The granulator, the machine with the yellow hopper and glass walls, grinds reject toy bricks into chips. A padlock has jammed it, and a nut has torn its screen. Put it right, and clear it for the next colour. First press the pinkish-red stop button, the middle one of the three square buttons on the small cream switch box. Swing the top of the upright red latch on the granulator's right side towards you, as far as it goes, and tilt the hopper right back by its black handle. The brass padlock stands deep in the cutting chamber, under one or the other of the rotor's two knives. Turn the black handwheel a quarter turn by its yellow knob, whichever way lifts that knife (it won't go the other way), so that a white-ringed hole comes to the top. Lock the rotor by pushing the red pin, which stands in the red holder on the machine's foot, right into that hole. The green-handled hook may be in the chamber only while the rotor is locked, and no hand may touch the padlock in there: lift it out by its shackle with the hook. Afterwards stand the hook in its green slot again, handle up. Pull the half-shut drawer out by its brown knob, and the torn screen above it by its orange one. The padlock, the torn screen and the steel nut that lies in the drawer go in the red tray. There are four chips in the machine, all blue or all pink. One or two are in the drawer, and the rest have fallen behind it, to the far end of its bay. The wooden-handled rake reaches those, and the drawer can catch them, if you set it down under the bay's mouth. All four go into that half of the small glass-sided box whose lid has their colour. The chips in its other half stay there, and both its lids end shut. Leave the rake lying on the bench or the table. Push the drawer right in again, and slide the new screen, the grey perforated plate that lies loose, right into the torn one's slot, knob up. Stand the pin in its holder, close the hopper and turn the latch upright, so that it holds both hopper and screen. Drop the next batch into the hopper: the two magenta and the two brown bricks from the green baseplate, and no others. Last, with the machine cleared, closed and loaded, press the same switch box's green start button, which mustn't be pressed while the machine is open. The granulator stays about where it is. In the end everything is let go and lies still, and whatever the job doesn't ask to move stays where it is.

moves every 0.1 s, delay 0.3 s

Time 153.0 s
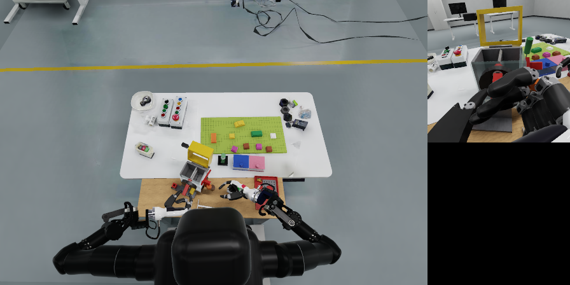C564 R511761310401490497493543590040e605728248 L469755309530529591594507467026e378716243

hold
hold
L500500499500500500504
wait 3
L497501491
L493503482
L492504477500501502500
L491506478502501504500
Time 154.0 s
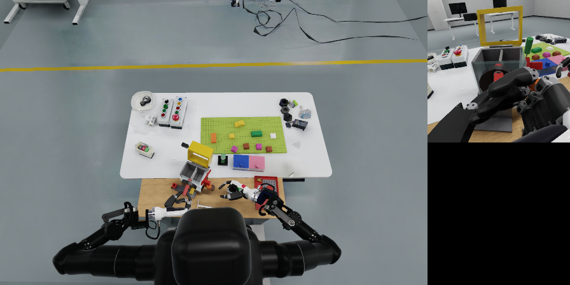C564 R511761310401490497493543590040e605728248 L468755308530529591594508467015e378715242

L492507485508502510500
L492508491512504515500
L490505498517506518500
L488503503520507520500
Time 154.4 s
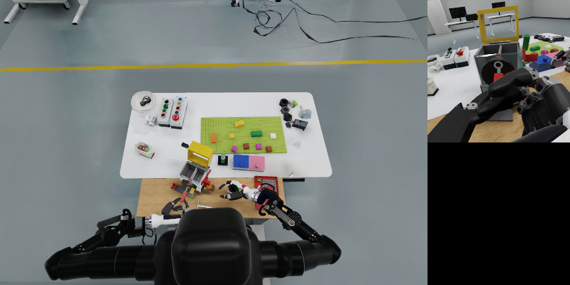C564 R511761310401490497493543590040e605728248 L465756301530526592593513466015e376710239

L487499509522507519500
L486495512523508518500
L486493514524508517500
L486491516525508516500
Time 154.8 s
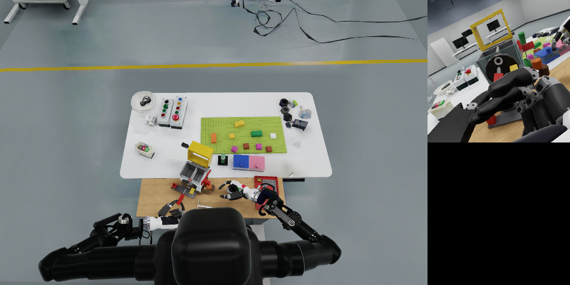C564 R511761310401490497493543590040e605728248 L461758300534510594582545465015e375704239

L487490517525509515500
L488489517525509515500
L490487515525510514500
L491487515526510513500
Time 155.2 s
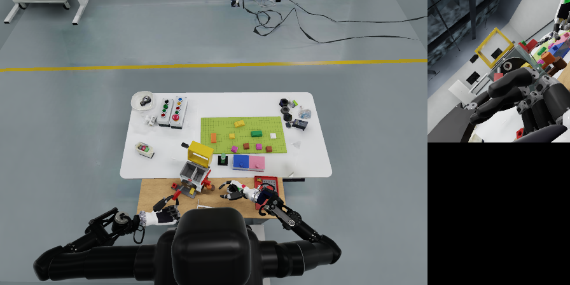C564 R511761310401490497493543590040e605728248 L456755305546487588564573477015e374699240

L493488514526510512500
L495488513525511512500
L497489511525512511500
L498490510526512510500
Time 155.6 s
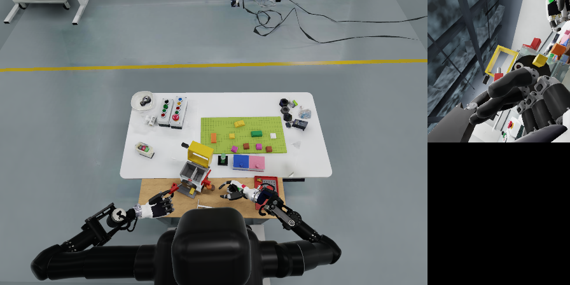C564 R511761310401490497493543590040e605728248 L453750311565466568544590502015e374697241

L500492509526512510500
L501493508525512510500
L502495507525512510500
L503497506525513510500
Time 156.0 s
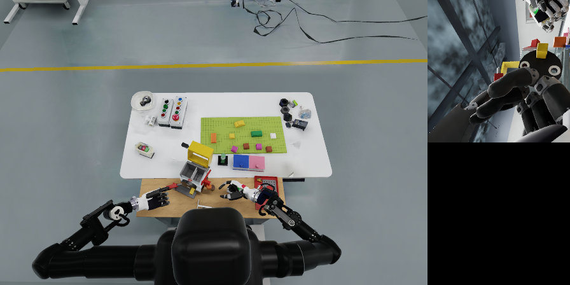C564 R511761310401490497493543590040e605728248 L452747314580459544533591525015e374698242

L504500505525513510500
L504502505525513510500
L504504504524514511500
L505505504524514511500
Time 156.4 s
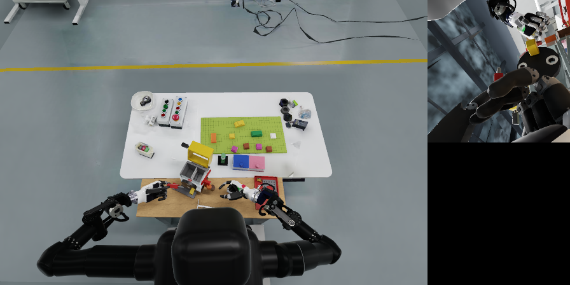C564 R511761310401490497493543590040e605728248 L453747315592464512525582551015e375702243

L505507505524513511500
L505509505523513512500
L504510506523513513500
L503511506523513514500
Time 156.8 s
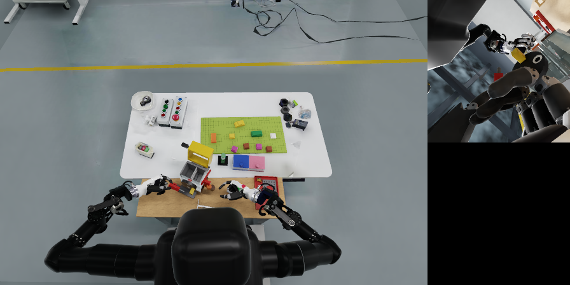C564 R511761310401490497493543590040e605728248 L454750315597482482525565572015e376708246

L502513507522513515500
L502513508522512515500
L501512510522511516500
L501512509521511517500
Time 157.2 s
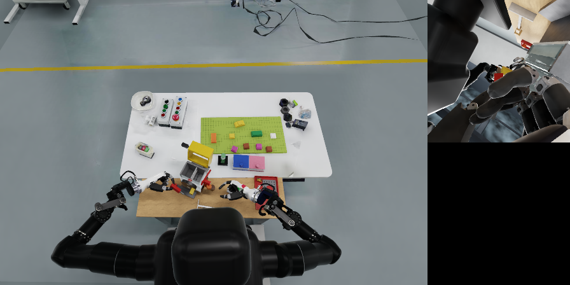C564 R511761310401490497493543590040e605728248 L455756316592513462528545585015e377712249

L500510510521510517500
L500509511521510518500
L499507512521509519500
L498505513521507519500
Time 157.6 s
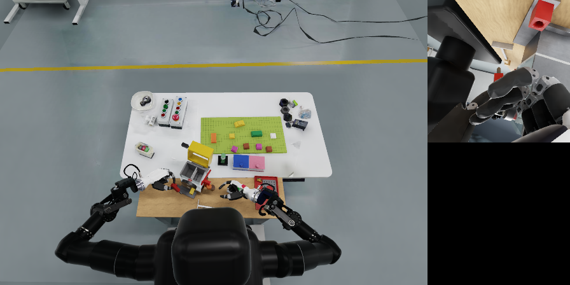C564 R511761310401490497493543590040e605728248 L454764319577548458534526591015e378714252

L498502512519505518500
L497500511517504517500
L498498509513503513500e501503501
L499498506509502509500e501504500
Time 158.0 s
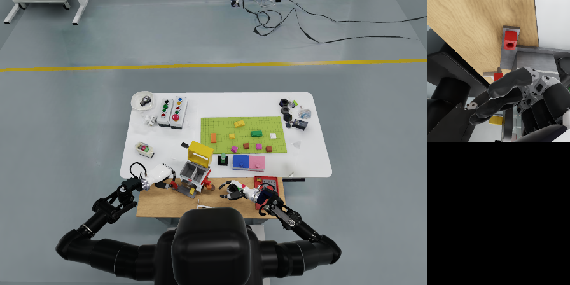C564 R511761310401490497493543590040e605728248 L452768323554578469539509592015e378714254

L502499502504501504500
L503500500
L502499500
hold
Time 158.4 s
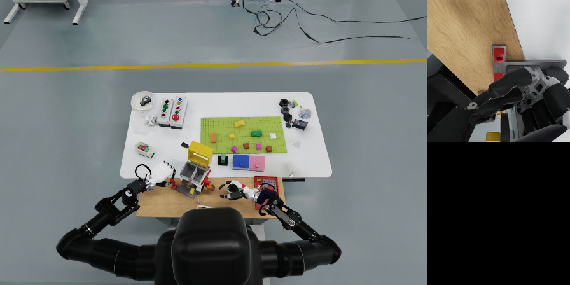C564 R511761310401490497493543590040e605728248 L450768327538591482541501591015e379714255

hold
L500504501500501501500
L499509501500501502500
L499512500
L500510500
L501510499
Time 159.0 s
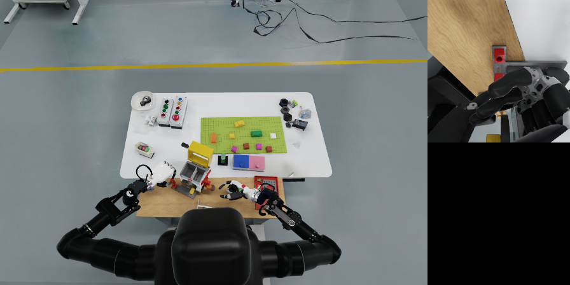C564 R511761310401490497493543590040e605728248 L450770327536592482542502591015e379715255

L501510499
L501506499
L501502499
L502501499
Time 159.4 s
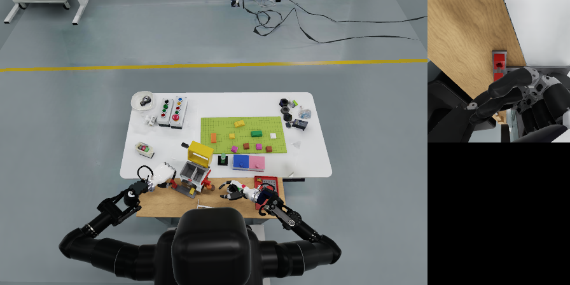C564 R511761310401490497493543590040e605728248 L450774327535592482542502591015e379716255

L502501499
L502501499
L502501499
L502501499
L501500498
L501500498
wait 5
L501505499
L501510499
L500513499
L500513499
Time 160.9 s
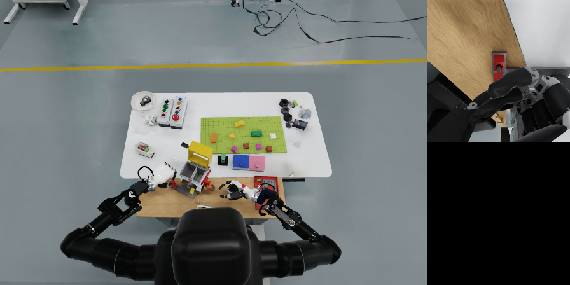C564 R511761310401490497493543590040e605728248 L450775327536592482542501591015e380717255

L500508500
L500504500
hold
hold
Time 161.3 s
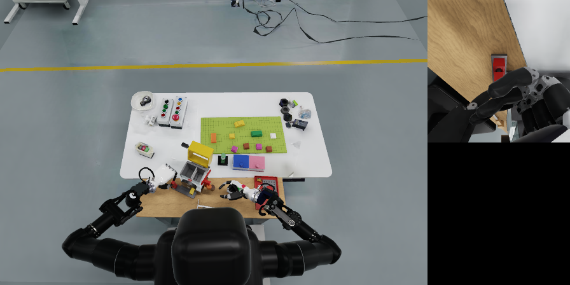C564 R511761310401490497493543590041e605728248 L450778327536591482542501591015e380719255

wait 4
L499500500500500500526
L499500500500500500526
L499499502501499500515
L498498504
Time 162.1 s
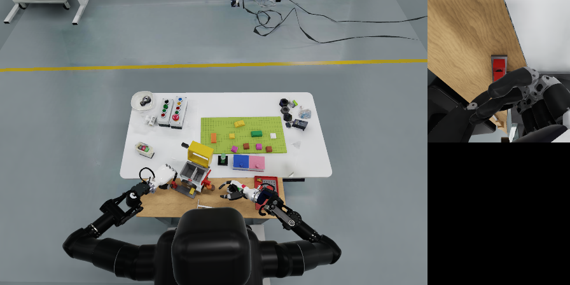C564 R511761310401490497493543590041e605728248 L450779326536591481542502591017e381719255

L499498503
L499498502
L499499502
R498498502496502501500 L499489502
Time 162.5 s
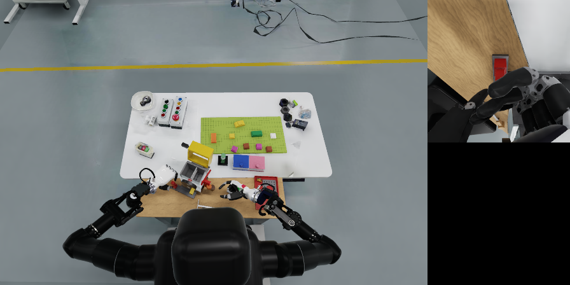C564 R511761310401490497493543590041e605728248 L451779326536591481542502591031e381719255

R496497504492504502500 L499478502
R492493507486508504500 L498466513
R490491508482510505500e498497520 L497461524
R487489509480511506500e498494525 L500450536503500502500
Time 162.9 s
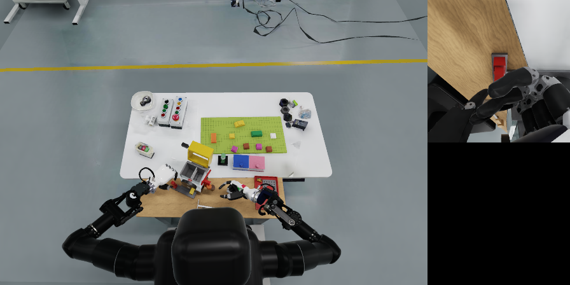C564 R510761311401489500495548587041e605728250 L451775327537591482542501591031e380718256

R489492510479511504500 L503444542503500502500
R488493509480510504500 L510438543504501500500
R487493508483509505500 L513436542504501500500
R491497506488506503500 L519436539503501501500
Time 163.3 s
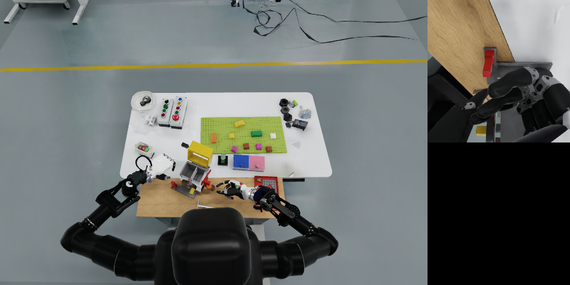C564 R507758314403484519503569572041e604728255 L450761336535592481541503591031e381714262

R493499505492504502500e499492516 L524436537503501501500
R496500503496502501500e502489513 L529446529503501501500
L530458521
L529478511501501501500e518482522
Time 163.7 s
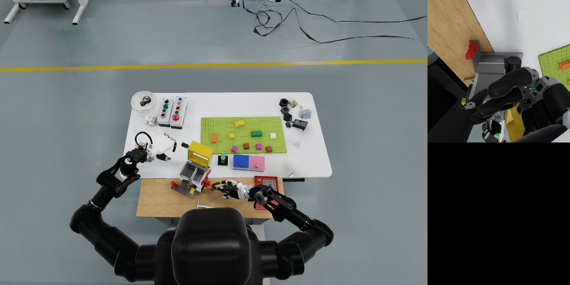C564 R502756317407484533505584554041e602728262 L454738352533593483541502591031e387709277

L526491505501501502500e512485514
Re504490507 L513495502
Re504490507 L505496501
R502501501
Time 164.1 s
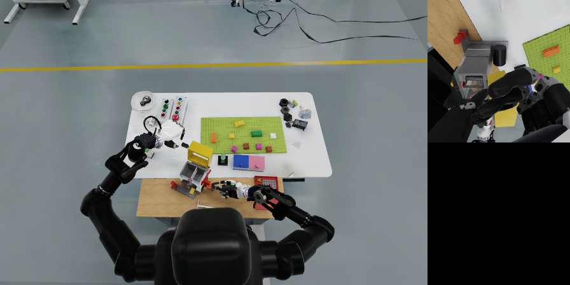C564 R502756318407484534505585553041e602725265 L465726359531594484541502591031e396703288

hold
hold
hold
hold
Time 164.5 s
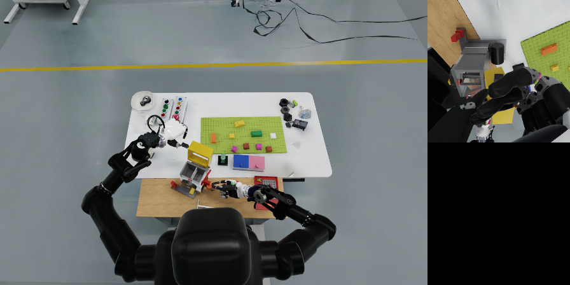C564 R502756318407485534506585553041e603723266 L467724359531594485541501591031e397702290

hold
hold
hold
L502508498
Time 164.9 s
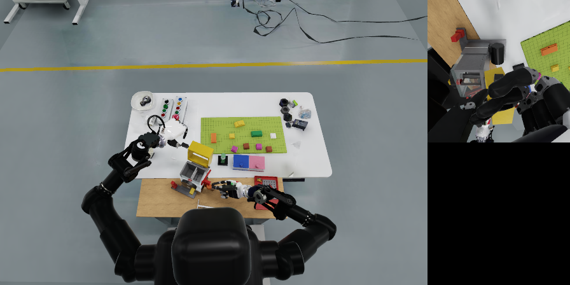C564 R502756318407485534505585552041e603723267 L467725359531594485542501591031e397702290

L504516497
L505521496
L505519496
L503511497e497498498
L501505498e497494498
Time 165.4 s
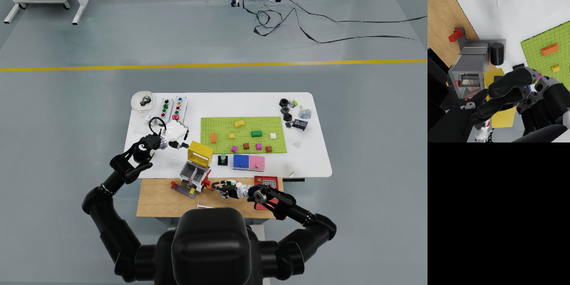C564 R502756318407485534505585552041e603723267 L468728358531594486541500591031e397703289

L497496502
L498497502
hold
hold
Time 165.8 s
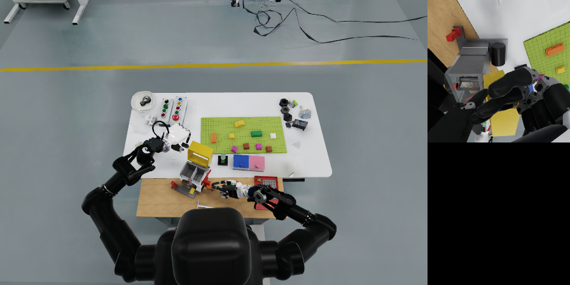C564 R502756318407485534505585552041e603723267 L469732358531594485542501591031e396704289

hold
L499500500500500500474
L499500500500500500474
L499500500500500500490
L500500500500500500495
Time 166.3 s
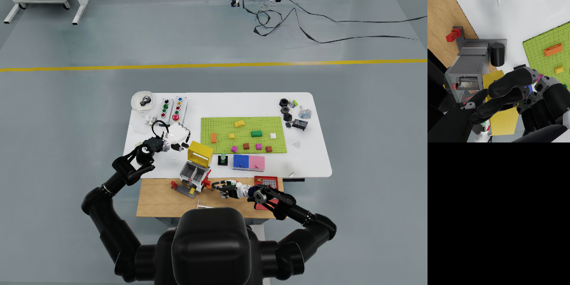C564 R502756318407485534505585552041e603723267 L469732358531594485542501591025e396703289

L500500500500500500495
L500500500500500500495
L495497491
L491493482
L487495472
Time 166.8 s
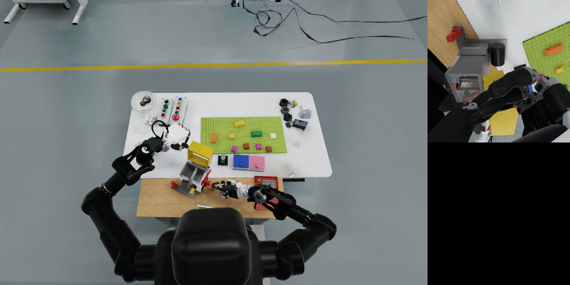C564 R502756318407485534505585552041e603723267 L469732358531594485542501591016e396703288

L484498467
L483506465e475492469
L483513466e476492467
L485521470
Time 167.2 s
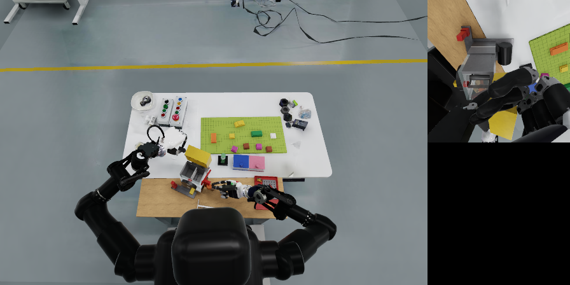C564 R502756318407485534505585552041e603723267 L465729350531594485542501591016e391702283

L487526473
L490527480
L492525486
L495520492
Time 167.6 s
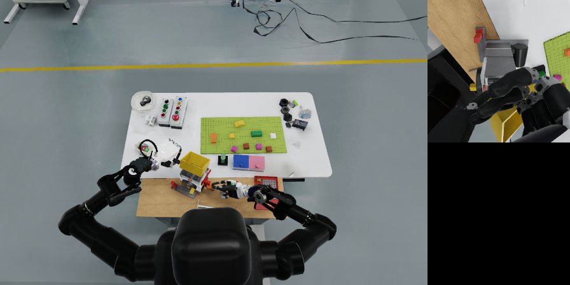C564 R502756318407485534505585552041e603723267 L460734338531594486542499591017e383701272

L497516495
L498509498
L499503500
hold
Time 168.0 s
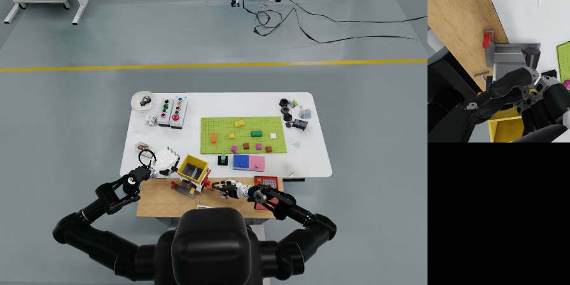C564 R502756318407485534505585552041e603723267 L457743332531594485542501591017e380702267

hold
L499500501501500500524
L499500501501500500524
L500500500500500500515
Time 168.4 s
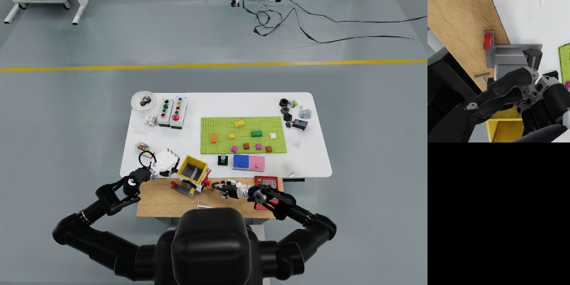C564 R502756318407485534505585552041e603723267 L457744332531594485542501591017e380702266

L501500499499500500505
hold
L502499500
hold
